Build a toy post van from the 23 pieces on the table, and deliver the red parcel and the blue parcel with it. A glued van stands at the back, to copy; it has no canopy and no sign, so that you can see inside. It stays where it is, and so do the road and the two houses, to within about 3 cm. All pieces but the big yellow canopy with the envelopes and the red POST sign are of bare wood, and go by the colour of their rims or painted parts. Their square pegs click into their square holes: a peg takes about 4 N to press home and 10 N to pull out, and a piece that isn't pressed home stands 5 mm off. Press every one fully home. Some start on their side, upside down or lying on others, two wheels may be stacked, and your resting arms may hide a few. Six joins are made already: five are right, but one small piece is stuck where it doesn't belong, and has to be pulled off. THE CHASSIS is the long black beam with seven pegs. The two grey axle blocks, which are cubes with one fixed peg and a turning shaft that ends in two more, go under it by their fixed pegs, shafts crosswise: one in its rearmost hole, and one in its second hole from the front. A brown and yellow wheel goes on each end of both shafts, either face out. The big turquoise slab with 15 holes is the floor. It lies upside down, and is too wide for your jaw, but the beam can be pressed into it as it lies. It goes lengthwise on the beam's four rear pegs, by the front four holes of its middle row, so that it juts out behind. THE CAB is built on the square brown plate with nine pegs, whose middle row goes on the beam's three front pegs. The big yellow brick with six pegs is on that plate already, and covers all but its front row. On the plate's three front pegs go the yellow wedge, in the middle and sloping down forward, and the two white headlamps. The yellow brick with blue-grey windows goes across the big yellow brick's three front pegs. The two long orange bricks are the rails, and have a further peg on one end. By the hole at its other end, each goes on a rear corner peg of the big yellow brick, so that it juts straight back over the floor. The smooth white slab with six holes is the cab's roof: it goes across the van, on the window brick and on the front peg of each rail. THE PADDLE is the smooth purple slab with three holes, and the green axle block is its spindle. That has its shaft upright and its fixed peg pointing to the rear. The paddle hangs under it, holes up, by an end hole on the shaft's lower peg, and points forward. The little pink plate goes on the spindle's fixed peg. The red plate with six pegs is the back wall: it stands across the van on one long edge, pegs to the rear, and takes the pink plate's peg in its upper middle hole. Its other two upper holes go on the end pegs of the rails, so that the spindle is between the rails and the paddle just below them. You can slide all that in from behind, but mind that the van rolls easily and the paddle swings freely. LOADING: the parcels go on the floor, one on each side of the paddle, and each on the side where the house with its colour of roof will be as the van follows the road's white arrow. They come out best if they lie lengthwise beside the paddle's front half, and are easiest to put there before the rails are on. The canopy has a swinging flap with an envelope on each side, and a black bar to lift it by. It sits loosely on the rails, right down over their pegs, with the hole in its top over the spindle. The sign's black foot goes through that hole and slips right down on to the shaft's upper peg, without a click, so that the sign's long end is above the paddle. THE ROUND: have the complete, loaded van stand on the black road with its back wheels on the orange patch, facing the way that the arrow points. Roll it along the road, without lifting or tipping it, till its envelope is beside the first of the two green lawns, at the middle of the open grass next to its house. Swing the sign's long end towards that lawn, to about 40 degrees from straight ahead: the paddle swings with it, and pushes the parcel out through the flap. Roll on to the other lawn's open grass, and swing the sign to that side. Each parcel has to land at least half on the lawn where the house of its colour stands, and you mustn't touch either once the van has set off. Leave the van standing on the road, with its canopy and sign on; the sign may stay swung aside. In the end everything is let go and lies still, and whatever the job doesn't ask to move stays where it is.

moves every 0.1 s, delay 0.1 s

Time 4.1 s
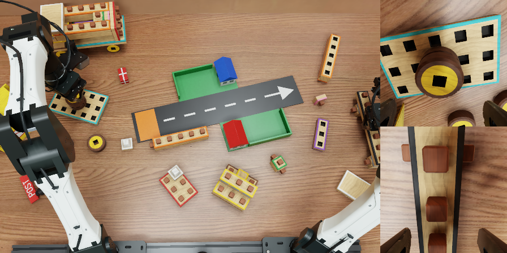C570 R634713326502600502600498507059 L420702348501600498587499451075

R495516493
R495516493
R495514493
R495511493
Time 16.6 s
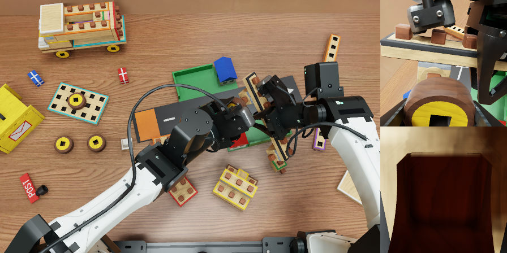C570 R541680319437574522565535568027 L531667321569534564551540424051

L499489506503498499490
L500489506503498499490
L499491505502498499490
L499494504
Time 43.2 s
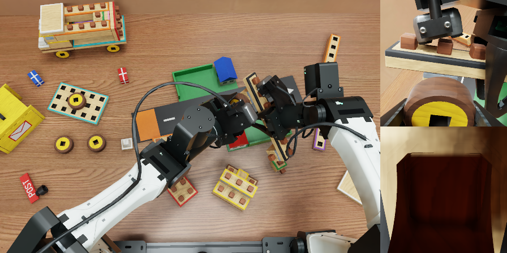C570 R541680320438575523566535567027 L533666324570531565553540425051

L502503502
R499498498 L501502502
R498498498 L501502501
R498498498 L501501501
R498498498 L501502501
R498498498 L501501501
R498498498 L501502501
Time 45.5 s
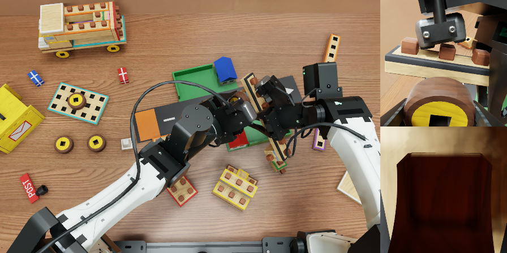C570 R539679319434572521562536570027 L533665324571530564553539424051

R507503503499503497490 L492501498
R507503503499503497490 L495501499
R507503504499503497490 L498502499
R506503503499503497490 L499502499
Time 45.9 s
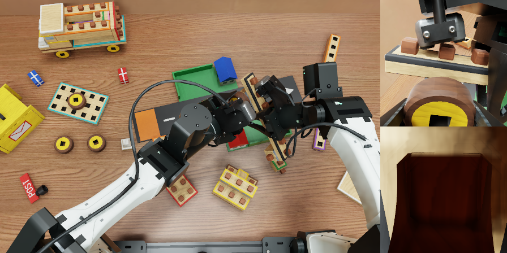C570 R539679319435573521562536570027 L533665324571530564552538424051

R505502503499503497490 L498502499
R503501502 L496501500
R502500503 L496500501
R502501502 L495500501
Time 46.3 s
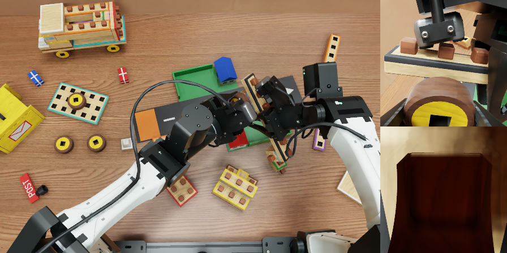C570 R540680319437574521564535569027 L533665324571530564552538424051

R501501502 L495499500
L496500500
L497499499
L497500499
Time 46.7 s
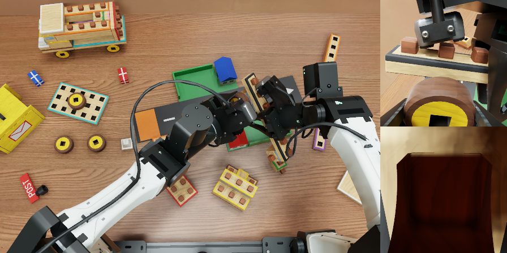C570 R540680319437575521565535568027 L533665324571530564552538424051

L497500499
L497500499
L497500498
L497500499
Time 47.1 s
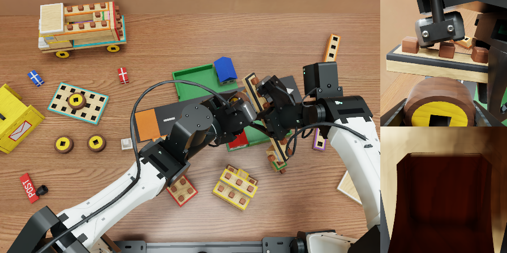C570 R540680319437575522565535568027 L533665324571530564552539424051

L498500499
hold
hold
L496500499
L493499498500499500490
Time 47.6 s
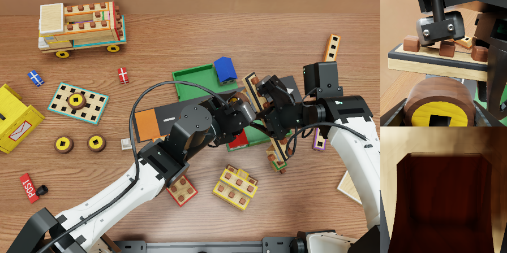C570 R540680319437575522565535568027 L532665324570530565553539424051

L494498499
L495496498
L494496499500499500490
L495497498
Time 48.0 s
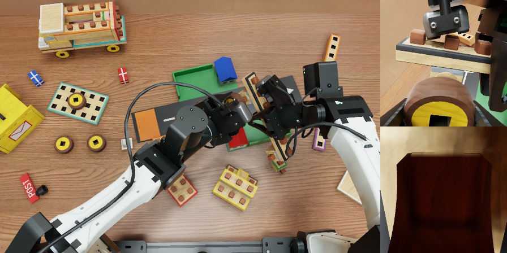C570 R540680319437575522565535568027 L530665324569530566554539425051

L501497499
L506499500
L507500500
L507501500
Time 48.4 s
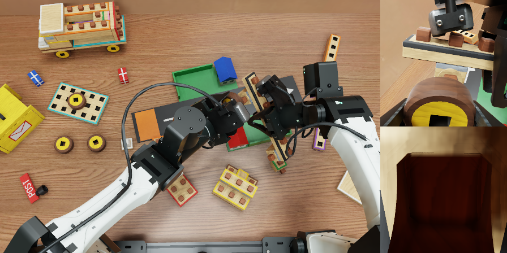C570 R540680319437575522565535568027 L529664324568530567555539426051

L506501500
L507500500
L507501500
L507500500
L507500500
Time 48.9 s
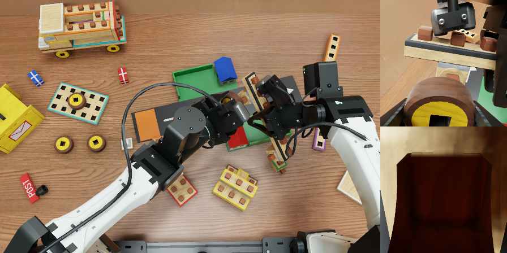C570 R540680319437575522565535568027 L529665324567531567555539427051

L506499499
L505496500
L504494500
L503494501
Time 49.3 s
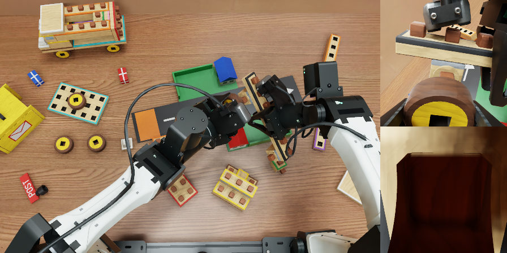C570 R540680319437575522565535568027 L529666324568532566554539426051

L502494501
L501495501
L501497500
L500498500
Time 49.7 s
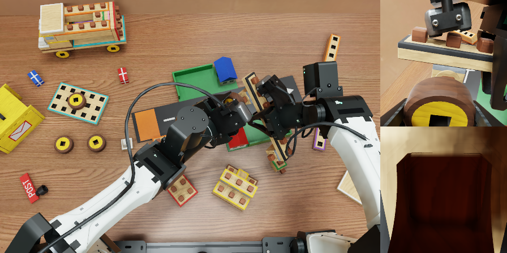C570 R540680319437575522565535568027 L530665324568531567555539426051

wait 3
L498498499
L497497498501501499490
L500497498
L503498498
L503500498
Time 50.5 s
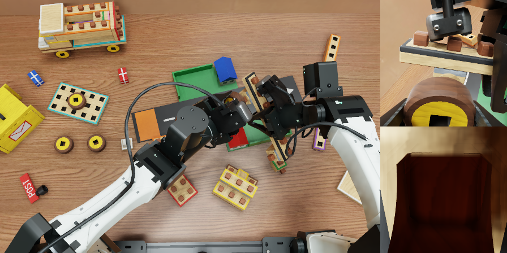C570 R540680319437575522565535568027 L530664324569529567555540426051

L502501498
L501502499
L500502500
L500502499
L500502499
L500502500
hold
L500502500
L500502500
hold
L501503499
L503503499499500501490
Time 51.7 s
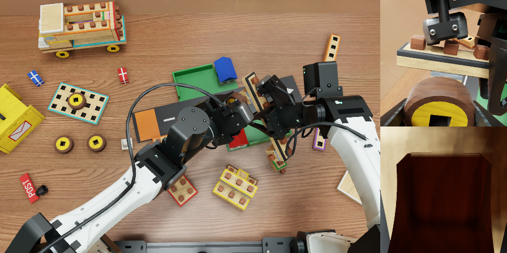C570 R540680319437575522565535568027 L531664324569529566554540426051

L503504500
L503503501
L501501502
L501498502
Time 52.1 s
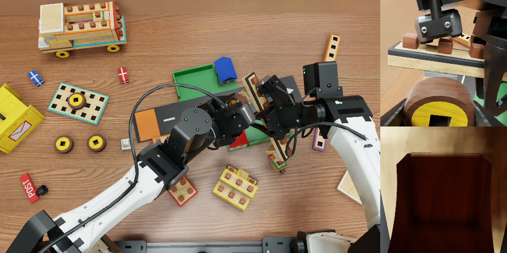C570 R540680319437575522565535568027 L532666323570530565553539425051

L500497502
L500497502
L500498501
L500498501
hold
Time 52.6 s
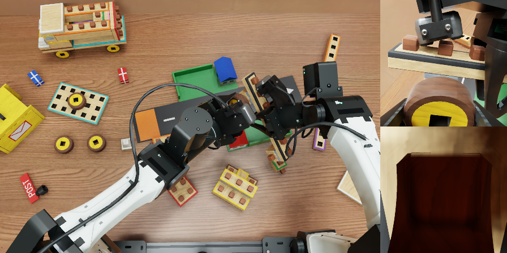C570 R540680319437575522565535568027 L533665323570529565554539425051

hold
hold
hold
hold
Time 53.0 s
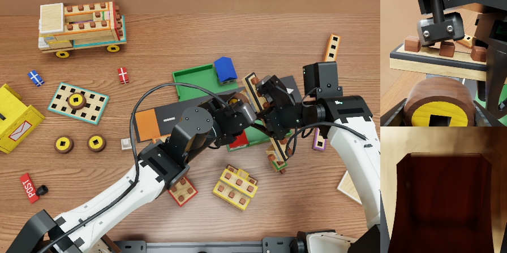C570 R540680319437575522565535568027 L532665324569530566554539425051

hold
L499501501
L499502501
L499502501
L499502501
L499502501
L499501501
L499501501
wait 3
L500502500
L501501501
L501502501
L501503501
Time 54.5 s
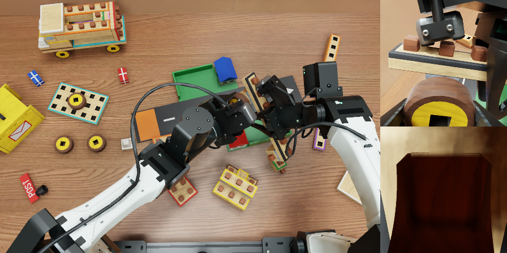C570 R540680319437575522565535568027 L533666324569530566554539425051

L501502502
L503502500
L504502497
L501504498
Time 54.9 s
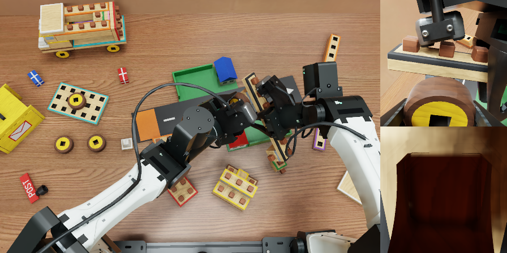C570 R540680319438575522565535567027 L533666324569530566554539426051

L499506500
L497505501
L495505503
L497502502
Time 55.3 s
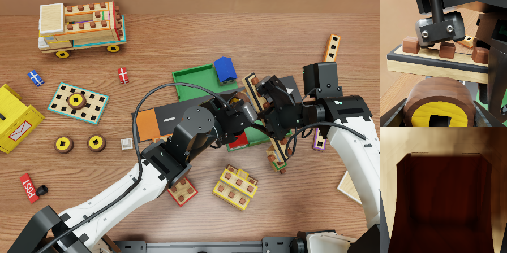C570 R540680319438575522565535567027 L533666324569529566554540426051

L497499502
L499498500
L502497499
L502499497
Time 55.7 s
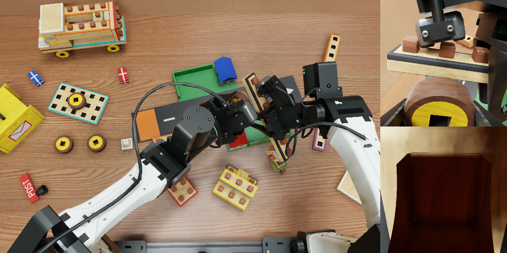C570 R540680319437575522565535567027 L533666324569530566554539425051

L502502497
L500503499499499501490
L499505502
L499504502
L499504501
L499504501
L499504501
L499504501
L500504501
L500504501
L499504501
L499504500
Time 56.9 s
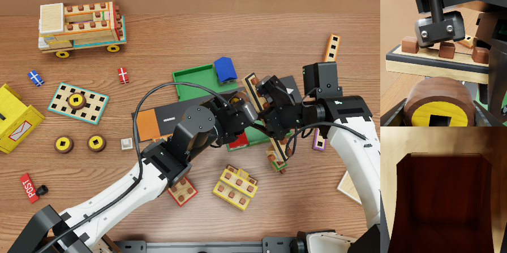C570 R540680319438575522565535567027 L533666325569530566554539425051

L499504500
L499504500
L499503500
L499503500
L500502501
L502501502
R499498499501499501490 L503502504
R497497498 L504503505
R495496497501497502490 L503503504
R493495496501496504490 L502503503
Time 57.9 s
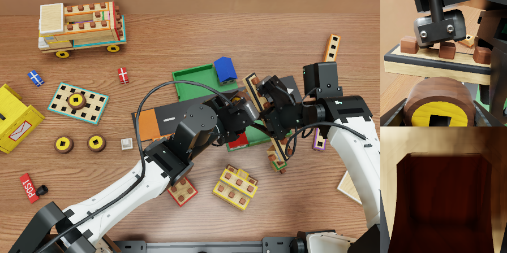C570 R541681319439576522567534567027 L534667326569531566554539425051

R492494495502496504490 L501502502
R492494495502496504490 L501502502
R492494495502496504490 L501502502
R492494495501495504490 L501502502
